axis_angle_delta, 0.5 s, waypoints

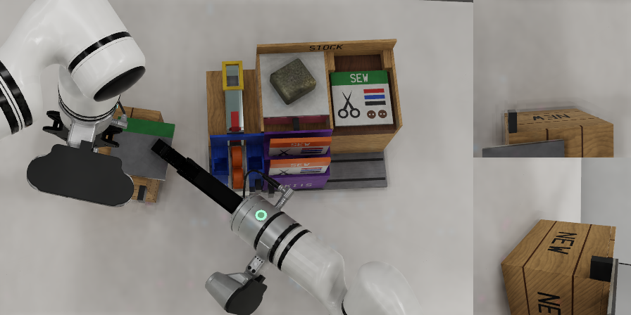R 398 112 111, 59 76 -28, 3 32 95, 28. L 400 220 148, 6 28 -96, 11 95 28, 0. Camera 165 10 905, 28 1 -96, 5 -100 0

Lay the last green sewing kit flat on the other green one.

right position: 0.2 1.0 2.7; rotation: 0.06 -0.05 1.00 0.4; gripper: 0.0
left position: 0.0 -0.1 0.0; rotation: -0.62 0.42 -0.67 0.5
